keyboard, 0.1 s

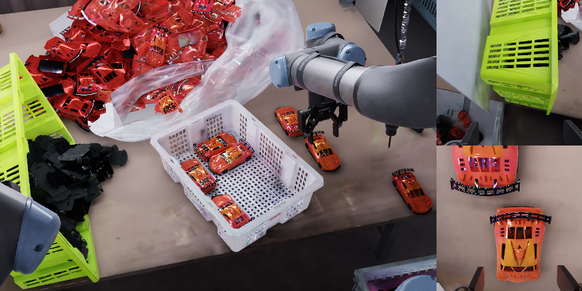R 296 1035 993, 12 94 -32, 94 0 35, 77. L -384 670 475, -21 87 44, 90 0 43, 87. Camera 1095, 0 73 68, 100 0 0

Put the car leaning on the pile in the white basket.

R> d1 f8 s1
